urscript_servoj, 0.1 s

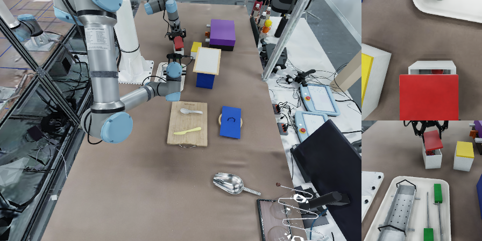R joints 34 -84 104 -20 127 -4, 323 -197 176, -7 70 -71, 100 9 -1, 45. L joints -20 -105 -121 -81 -93 4, 312 259 110, 14 16 -98, -97 -17 -17, 70. Camera 419 -1121 994, -3 57 -82, 100 7 1
servoj([0.5972, -1.4657, 1.8099, -0.3473, 2.2164, -0.0715]) # right
rq_move(124) # right
servoj([-0.3432, -1.8411, -2.1177, -1.4057, -1.6209, 0.0695]) # left
rq_move(52) # left

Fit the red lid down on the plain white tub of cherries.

servoj([-0.3377, -1.8498, -2.0866, -1.4186, -1.6151, 0.0666]) # left
rq_move(168) # left
